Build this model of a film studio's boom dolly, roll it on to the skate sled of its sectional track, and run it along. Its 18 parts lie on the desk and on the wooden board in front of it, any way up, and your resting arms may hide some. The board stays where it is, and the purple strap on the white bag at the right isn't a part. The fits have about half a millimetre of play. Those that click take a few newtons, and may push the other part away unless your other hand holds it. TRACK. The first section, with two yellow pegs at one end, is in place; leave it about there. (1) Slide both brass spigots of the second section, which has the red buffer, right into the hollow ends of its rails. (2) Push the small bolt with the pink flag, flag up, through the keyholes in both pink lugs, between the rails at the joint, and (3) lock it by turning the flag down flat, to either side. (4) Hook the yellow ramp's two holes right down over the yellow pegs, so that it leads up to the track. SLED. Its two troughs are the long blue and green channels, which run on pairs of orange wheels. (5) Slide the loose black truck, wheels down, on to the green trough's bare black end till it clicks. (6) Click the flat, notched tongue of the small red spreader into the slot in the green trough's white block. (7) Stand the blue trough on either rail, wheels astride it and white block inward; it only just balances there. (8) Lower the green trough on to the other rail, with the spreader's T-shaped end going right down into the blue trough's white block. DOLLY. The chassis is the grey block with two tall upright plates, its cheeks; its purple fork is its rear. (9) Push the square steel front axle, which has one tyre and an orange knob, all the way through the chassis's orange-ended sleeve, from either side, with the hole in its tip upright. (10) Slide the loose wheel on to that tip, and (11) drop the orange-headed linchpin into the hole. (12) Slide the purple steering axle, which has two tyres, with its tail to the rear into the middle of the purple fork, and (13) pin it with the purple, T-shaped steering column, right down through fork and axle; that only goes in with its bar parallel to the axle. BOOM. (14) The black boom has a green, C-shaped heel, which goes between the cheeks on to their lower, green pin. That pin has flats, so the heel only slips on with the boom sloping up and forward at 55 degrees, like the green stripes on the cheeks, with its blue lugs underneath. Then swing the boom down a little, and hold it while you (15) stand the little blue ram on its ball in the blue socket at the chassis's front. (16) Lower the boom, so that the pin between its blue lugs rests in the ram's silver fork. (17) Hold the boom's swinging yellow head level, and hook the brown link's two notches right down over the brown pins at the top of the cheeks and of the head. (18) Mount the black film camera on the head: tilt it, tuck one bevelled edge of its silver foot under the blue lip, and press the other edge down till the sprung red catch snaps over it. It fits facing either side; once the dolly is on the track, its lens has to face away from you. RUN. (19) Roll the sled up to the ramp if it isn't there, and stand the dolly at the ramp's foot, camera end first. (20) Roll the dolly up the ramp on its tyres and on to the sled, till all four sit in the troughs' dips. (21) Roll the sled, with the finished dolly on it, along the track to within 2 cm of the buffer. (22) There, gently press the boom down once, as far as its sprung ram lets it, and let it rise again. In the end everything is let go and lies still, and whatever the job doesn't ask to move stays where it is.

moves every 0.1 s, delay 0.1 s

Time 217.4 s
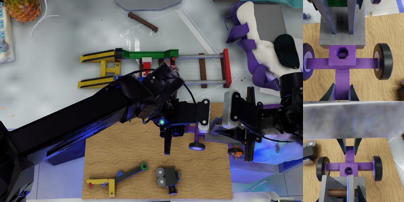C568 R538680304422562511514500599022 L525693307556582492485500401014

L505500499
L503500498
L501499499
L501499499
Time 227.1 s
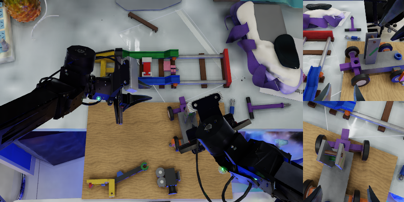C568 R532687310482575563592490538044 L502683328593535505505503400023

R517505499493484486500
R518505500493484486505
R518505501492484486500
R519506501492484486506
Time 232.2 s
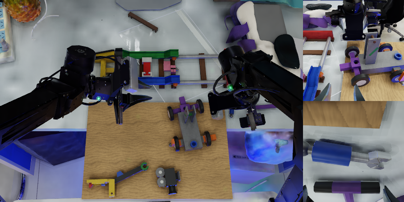C568 R571711327536593502493501600069 L502683328593535505505503400023

R500501500500500500460
R500501501500500500460
R499501501500500500460
hold
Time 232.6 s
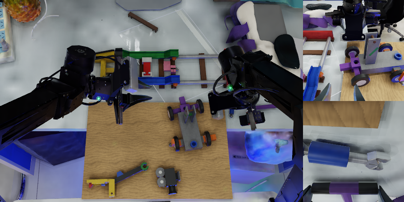C568 R571711327536593502493501600064 L502683328593535505505503400023

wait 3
R500498500
R500495500
R499484500
R499474500501501501490
R491467503505504504490
R484467504507506506490
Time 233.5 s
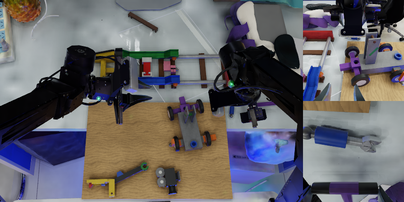C568 R570706328535594503493500600064 L502683328593535505505503400023

R479471506510509509490
R478475506512512511490
R480477507513513511490
R481478507513513511490
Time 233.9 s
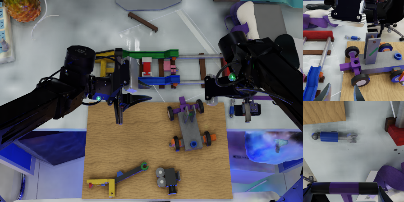C568 R563696330525596510505488599064 L502683328593535505505503400023

R482480508514513512490
R482481508514513512490
R483482508514513512490
R483482507514513513490
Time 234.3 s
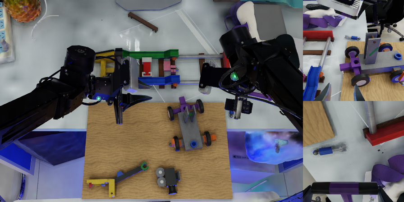C568 R557689332514597522522476594064 L502683328593535505505503400023

R484482507514513513490
R484482508515513513490
R484483507514512514490
R484483507514512515490
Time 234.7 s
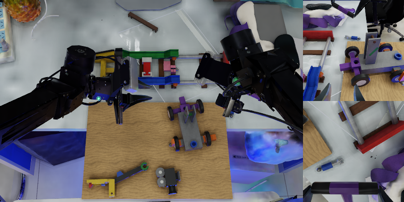C568 R551684333504594535540467585064 L502683328593535505505503400023

R484483507514512515490
R484483506514512515490
R484483506514511515490
R484483506514511516490
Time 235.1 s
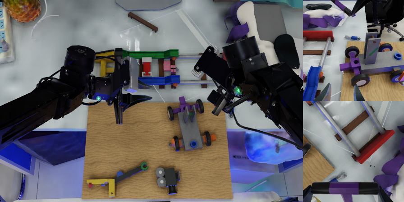C568 R546679333494588548557463573064 L502683328593535505505503400023

R484483506515511516490
R484482505515511517490
R485482505515510517490
R485482505514510517490
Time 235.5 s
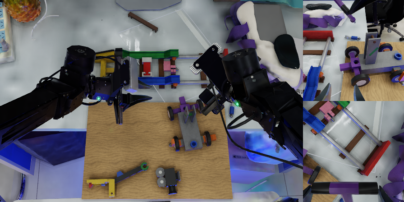C568 R541676333485578561572466560064 L502683328593535505505503400023

R485483504514510517490
R485483502514510517490
R485484501515510518490
R485484500515509518490
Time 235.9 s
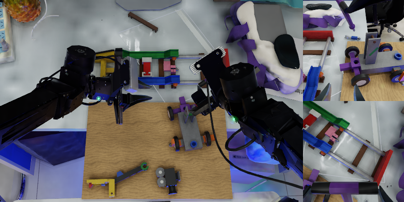C568 R535673332479566572584474548064 L502683328593535505505503400023

R484485498515509518490
R484485496515509519490
R485488495513509517490
R488489495511508514490
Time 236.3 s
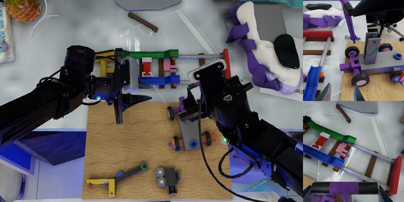C568 R529672329474551582591485538064 L502683328593535505505503400023

R491490496510507511490
R494490497509506510490
R497490500507504507490
R497490499506503506490
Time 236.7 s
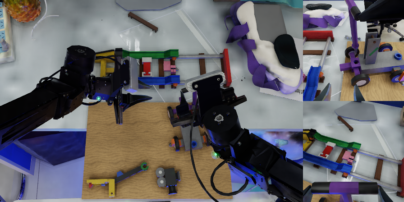C568 R526672326475542587595492531064 L502683328593535505505503400023

R496492498505503506490
R495493497505503506490
R496494497506504507490
R497494499505503506490
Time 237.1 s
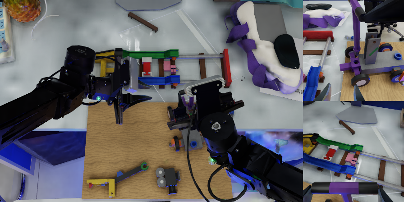C568 R525672325475538589596495529064 L502683328593535505505503400023

R499492501504503504490
R499491502503502504490
R500492502503502503490
R500492502503501503490
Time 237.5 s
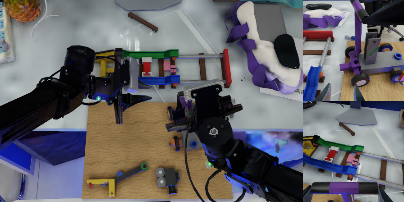C568 R524672324476536590596496527064 L502683328593535505505503400023

R500492502503501503490
R500495501
R500497501
hold
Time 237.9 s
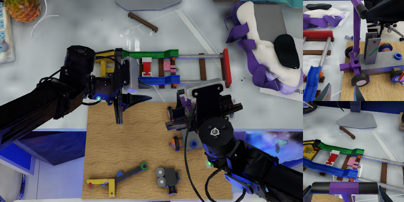C568 R524671324475533591596498527064 L502683328593535505505503400023

hold
hold
hold
R500502500
R500505500499500502490
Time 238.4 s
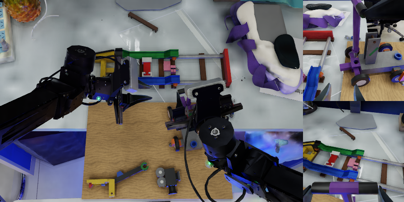C568 R524670324475533591596499527064 L502683328593535505505503400023

R500506500
R499507500499500503490
R498505500
R498502500
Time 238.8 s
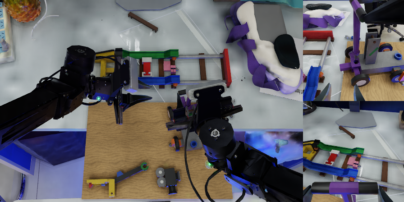C568 R524672324475533591597501526063 L502683328593535505505503400023

hold
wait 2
R499502500
R499503500
R499504500
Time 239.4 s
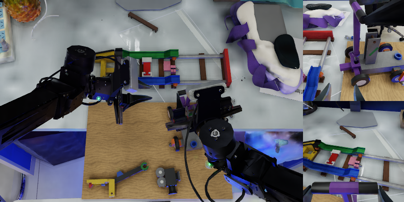C568 R524673324475533591597502526063 L502683328593535505505503400023

R499505500
R499507500
R499508500
R500508500
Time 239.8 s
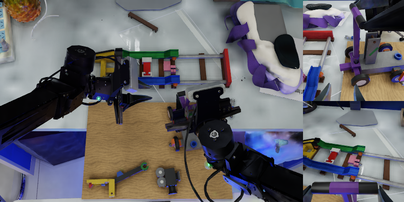C568 R524675324475533591597502526063 L502683328593535505505503400023

R500507500
R499505500
R499505500
R499507500
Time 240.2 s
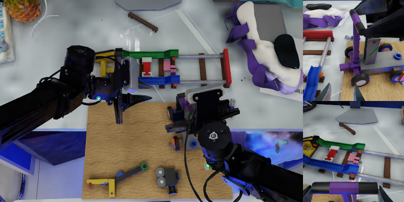C568 R524677325475533591597502526063 L502683328593535505505503400023

R499507499
R499505499
R499504500
R499503500
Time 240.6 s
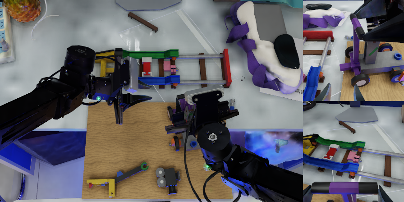C568 R524679325475533591597502526063 L502683328593535505505503400023

R499502499
R499502499
R499502499
R499502499
R499502499
R500502499
R500502499
R500502499
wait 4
R500502500499499499514 L499502495497498502500
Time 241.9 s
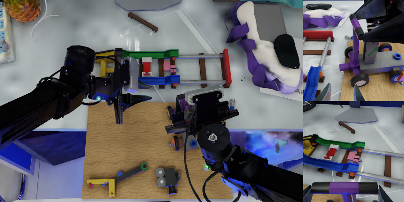C568 R524679325475532591597502526063 L502683328593535505505503400023

R500501500499499499512 L497504491495496505500
R499501500499499499510 L494507484491493509500
R501497502 L491509479489491512500
R502495499 L490512476488490514500
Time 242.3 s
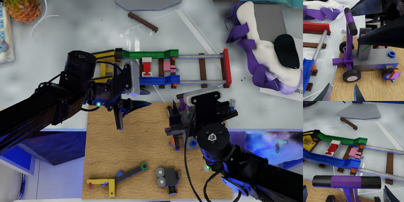C568 R524681324473535590596502528074 L501685324590542507510496401023

R503494496502502501500 L490513477488490515500
R505492488 L489514477488490515500
R508493481 L488514477489490515500
R515497480495502500500 L488513477490491516500
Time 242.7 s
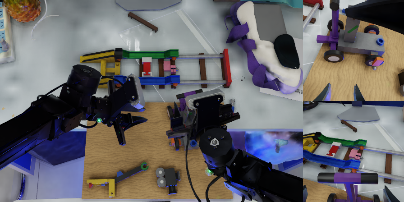C568 R524678321473533591596502528074 L498689314581558509522484404023

R521503483489502500500 L489513477491492516500
R524509488484503499492 L488513476492492517500
R524512493481502499492 L488513477493493517500
R523514495480503499490 L487513477495493517500
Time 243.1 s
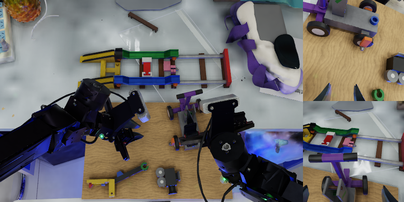C568 R532678316476544586597505524069 L495693304568573508533479408023

R521513496480503499494 L487512477496494517500
R518512497480504499492 L487511477498495516500
R517512499480504499495 L487511477499495517500
R515512500480504499493 L487511478500496517500
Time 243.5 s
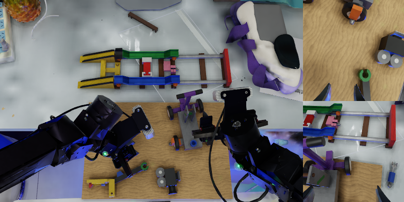C568 R541682316482565574598508517058 L492697295551586507541482411023

R514512501480504500495 L486511478501497517500
R513511501480503501493 L486510479503498516500
R512511502480503501495 L487510479505499516500
R511512503480503502493 L489508484505499513500
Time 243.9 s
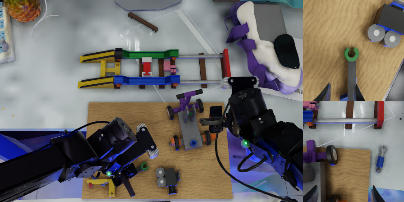C568 R546687317487582556599510508050 L489701285533594508544492411023

R510512504480503502495 L490507488505499511500
R510513504480503502493 L492505496503499507500
R510513505480503503495 L494503500502499504500
R510515505480503503493 L495501502
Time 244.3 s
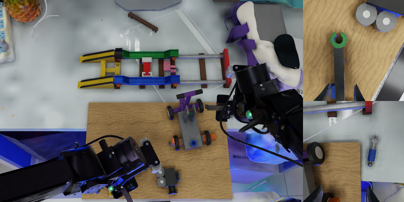C568 R551691320489593535599512499041 L487703281524596511544499410023

R509515505480503503495 L496501502
R509516505480503503493 L496501502
R509515504481503503495 L496501502
R505510501487501503500 L497501501
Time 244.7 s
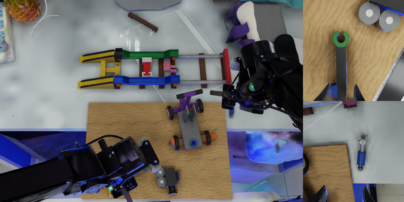C568 R555698324488599512599513490033 L486703281523597512544500410023

R504508500489500502495 L498501501
R503507501490500502500
R504508501490501501500
R503506500491501501500
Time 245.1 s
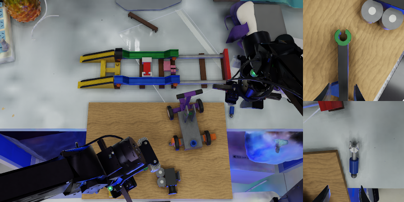C568 R557701326487599499598513487027 L486703281522597512545501411023

R502504499493501502500
R502504499493501502500
R502504499493500501500
R502505499492500501500
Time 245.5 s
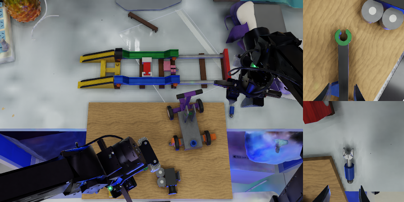C568 R558704328486599491598512484027 L486703281522597512545501411023

R502503498494500501500
R501500497496500501500
R499498496
R499499497
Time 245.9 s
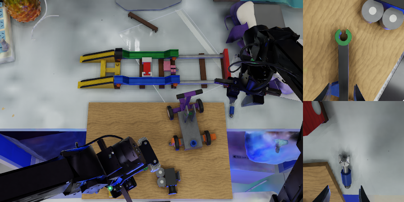C568 R559705329487598487598511483027 L486703281522597512545501411023

R499499496
R499499496
R499499497
hold
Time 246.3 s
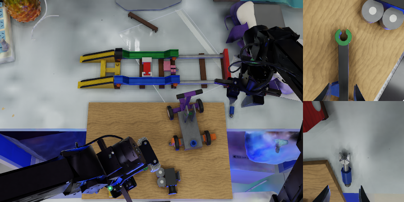C568 R558705328486598486598511483027 L486703281522597512545501411023

hold
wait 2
R499504500 L501505501
R498509499500501500500 L503509501499499500500
R498508498 L503507501
